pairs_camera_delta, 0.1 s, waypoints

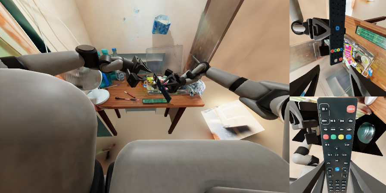R 94 -53 443, -94 26 -22, -4 55 83, 41. L 8 -111 420, 81 21 55, -55 61 57, 54. Base. Camera 461, 0 -72 -70

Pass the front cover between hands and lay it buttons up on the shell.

R: position x=-2 y=+10 z=+8 rotation rx=+9.0 ry=+0.0 rz=-13.2 grip=-10 | L: position x=-29 y=+16 z=-38 rotation rx=+0.2 ry=-5.7 rz=+6.0 grip=+2 | base forward=+0 left=+0 turn_left=+0.0
